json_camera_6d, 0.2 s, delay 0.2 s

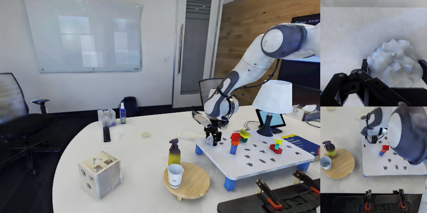R 316 221 1038, -1 94 33, -29 -32 90, 77. Camera 662, 3 -94 -34
{"arm": {"position": [0.316, 0.221, 1.038], "rotation": [-0.958, 0.083, -0.275, -0.286, -0.324, 0.902], "gripper": 0.077}}

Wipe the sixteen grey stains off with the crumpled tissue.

{"arm": {"position": [0.335, 0.228, 1.037], "rotation": [-0.962, 0.068, -0.264, -0.273, -0.291, 0.917], "gripper": 0.037}}
